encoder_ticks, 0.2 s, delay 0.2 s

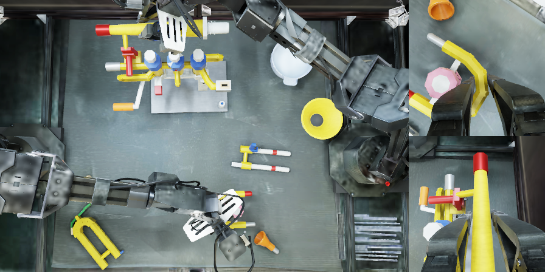R joints -33 32 -44 26 64 -39, 266 109 277, -2 71 -71, 100 5 2, 23. L joints -10 32 -7 -25 46 56, -159 -63 61, -38 -29 -88, -61 79 0, 16. Camera 1 -5 857, 8 -2 -100, 0 -100 2
1669,2413,1548,2346,2773,1606,23,1938,2408,1972,1759,2572,2688,16

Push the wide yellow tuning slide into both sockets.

1669,2413,1548,2346,2773,1606,0,1952,2259,2113,1819,2578,2678,0
